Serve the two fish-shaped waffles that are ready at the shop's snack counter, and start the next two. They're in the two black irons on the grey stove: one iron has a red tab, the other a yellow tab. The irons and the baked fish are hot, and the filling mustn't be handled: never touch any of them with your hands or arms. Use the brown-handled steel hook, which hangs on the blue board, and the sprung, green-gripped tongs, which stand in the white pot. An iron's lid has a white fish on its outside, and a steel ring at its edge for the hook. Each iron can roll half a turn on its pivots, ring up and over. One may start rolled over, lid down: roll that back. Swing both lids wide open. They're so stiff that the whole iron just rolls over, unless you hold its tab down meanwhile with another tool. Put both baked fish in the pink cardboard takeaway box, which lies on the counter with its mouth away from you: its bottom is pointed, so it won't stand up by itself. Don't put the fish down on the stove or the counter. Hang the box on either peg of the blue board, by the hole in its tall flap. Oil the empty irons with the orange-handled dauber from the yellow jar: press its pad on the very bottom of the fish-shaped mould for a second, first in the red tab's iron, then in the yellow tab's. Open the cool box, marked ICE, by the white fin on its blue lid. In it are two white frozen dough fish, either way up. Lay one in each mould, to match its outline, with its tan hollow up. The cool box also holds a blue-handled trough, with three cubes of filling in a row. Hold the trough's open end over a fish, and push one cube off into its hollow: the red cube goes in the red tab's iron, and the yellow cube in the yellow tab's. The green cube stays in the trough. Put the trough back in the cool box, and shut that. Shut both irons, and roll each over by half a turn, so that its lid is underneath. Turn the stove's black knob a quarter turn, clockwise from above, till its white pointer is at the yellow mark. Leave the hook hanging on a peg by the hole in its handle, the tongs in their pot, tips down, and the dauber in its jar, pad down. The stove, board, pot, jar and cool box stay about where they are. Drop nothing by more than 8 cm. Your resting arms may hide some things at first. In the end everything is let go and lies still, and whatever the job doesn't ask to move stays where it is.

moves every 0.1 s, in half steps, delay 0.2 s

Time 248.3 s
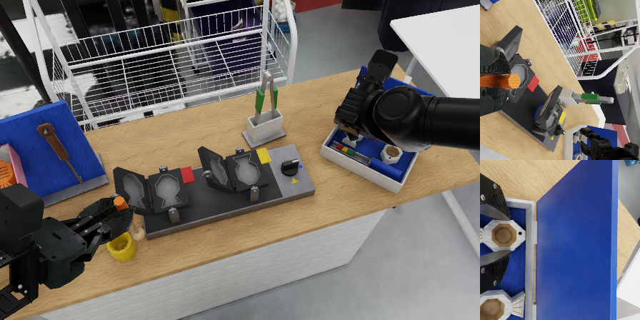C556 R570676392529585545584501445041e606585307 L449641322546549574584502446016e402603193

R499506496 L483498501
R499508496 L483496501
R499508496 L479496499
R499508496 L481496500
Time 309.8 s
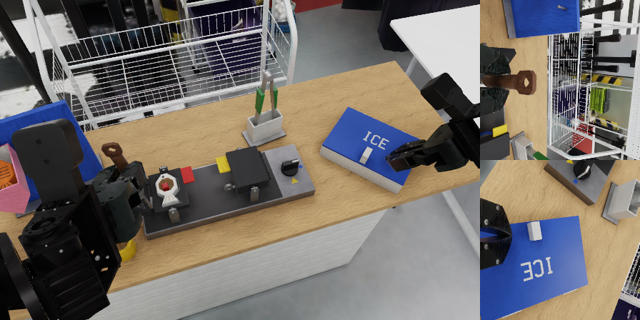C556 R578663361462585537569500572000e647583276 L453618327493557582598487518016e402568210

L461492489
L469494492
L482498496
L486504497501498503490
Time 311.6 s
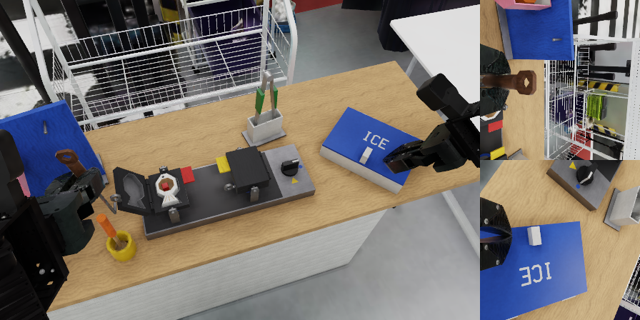C556 R573662360460586531561500579008e643582280 L440617324491556583598490518016e400573200

R396486508495444490517 L495502522
R403500508496444488510 L497502522
R401512505496442486506 L523490520
R399514506498442487500 L546476520
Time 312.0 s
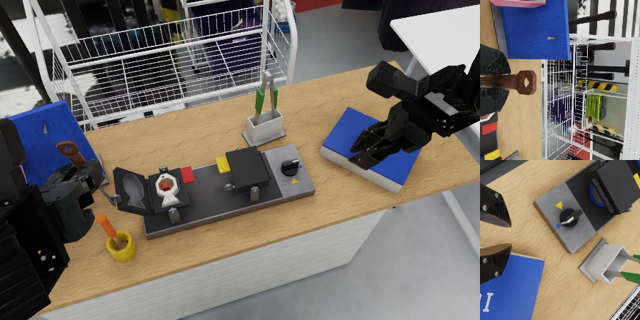C556 R553660361459591511525500597028e629580294 L439618329491556583598490518016e401570204

R407518507501446485500 L569476521
R413518507503448486500 L579484522
R432514507503460491500 L584504521
R453510508503474492500 L582518521
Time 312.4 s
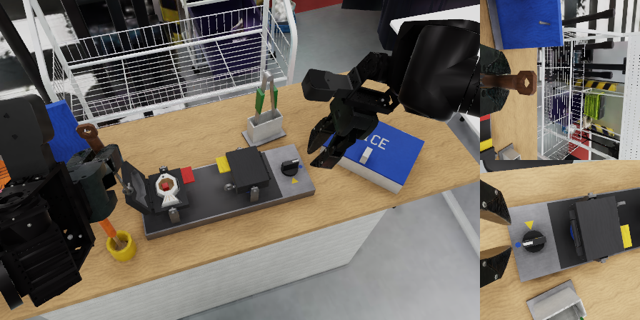C556 R532663361467594494483500598030e611579305 L450613333490555583598490519016e403565214

R483506507501488496500 L576536519
R494502504e491510503 L568548516
R504502506e500510500 L555560512
L544564508
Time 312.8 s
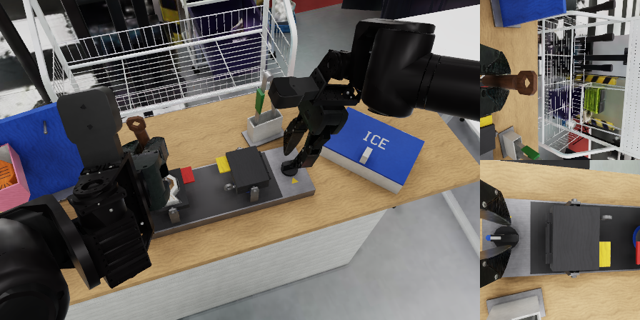C556 R526664361470595492471499596030e602579308 L465618338490555583598490518016e408562228

L528564503
L519562500
L511552499
L505546497
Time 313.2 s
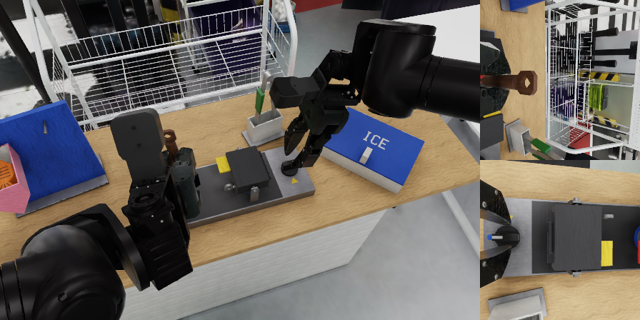C556 R526664361470595492471499596030e602580308 L472629340491555583598489518016e412565238

L501538496
L499536496
L499524497
L499514497
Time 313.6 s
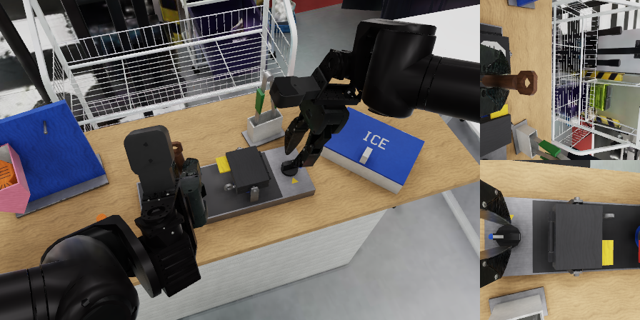C556 R526664362470595492471499596030e602580308 L473635340491555583598489518016e413568240

L499502496
L500490494
L494468494
L487448496
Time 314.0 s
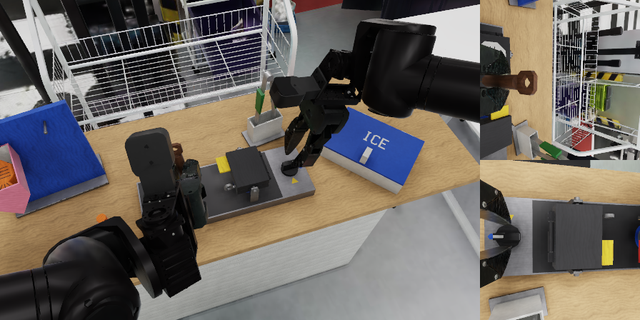C556 R526664362470595492471499596030e602580308 L473635339491556582598490518016e412568239

L473444493
L461452489
L452468486
L446480484
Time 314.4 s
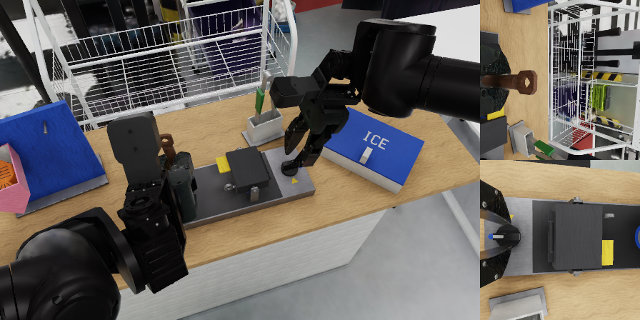C556 R526664362470595492471499596030e602580308 L468625338491556583598489518016e409565233

L443498481
L443510481
L449530481
L455540483
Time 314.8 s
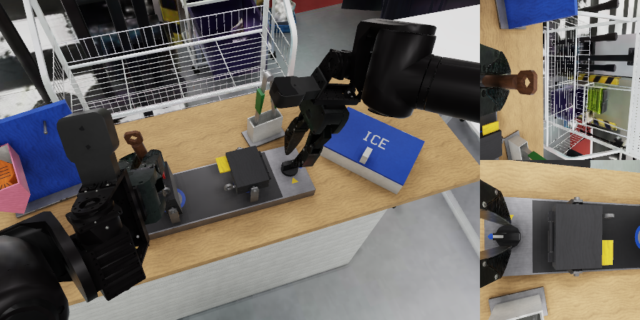C556 R526664362470595492471499596030e602580308 L458623335491555583598489518016e405565223

L469550486
L478552491
L487544494
L494536494
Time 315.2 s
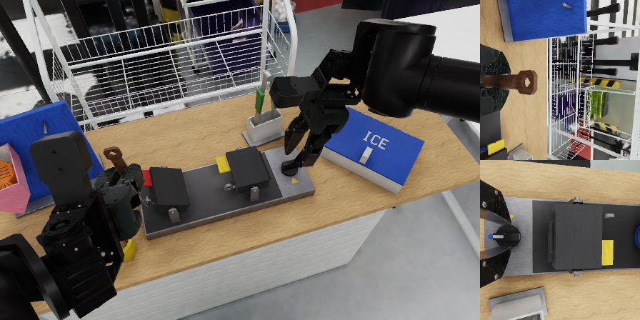C556 R526664362470595492471499596030e602580308 L450631333491555583598490518016e402570217

L499520497
L499510497
L501502492
L503500486
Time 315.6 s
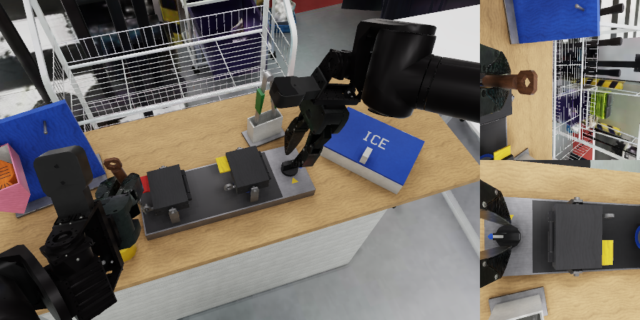C556 R526664362470595492471499596030e602580308 L449635332491555583598490518016e402572216

L505498472499500502490
L507498460
L492488468499496502490
L477478482499492502490
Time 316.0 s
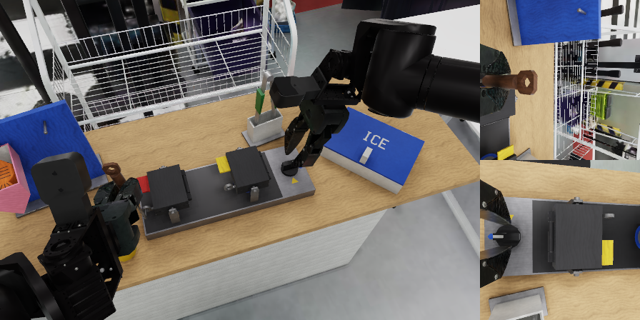C556 R526664362470595492471499596030e602580308 L450634328490555583598490518016e401572213

L458466494501488504490
L448462498501486504490
L441480518499486504490
L440502535499488504490
